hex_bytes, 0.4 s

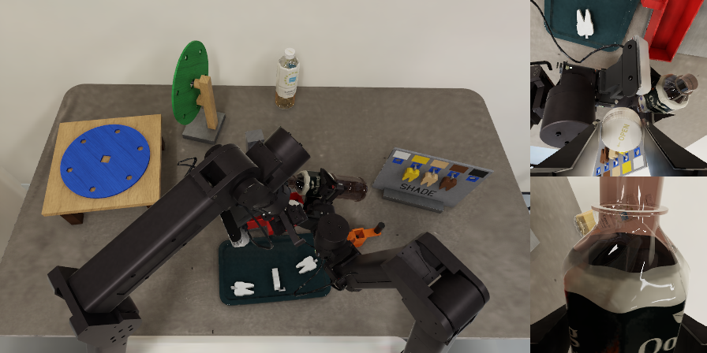R 136 737 415, -5 10 99, 36 -93 12, 58. L 54 595 274, 37 91 20, -42 -3 91, 32. Camera 873, 1 87 50, 100 -1 0

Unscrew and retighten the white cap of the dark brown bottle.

8AE7FC6BD8A4880C35810800800800800800800C9C
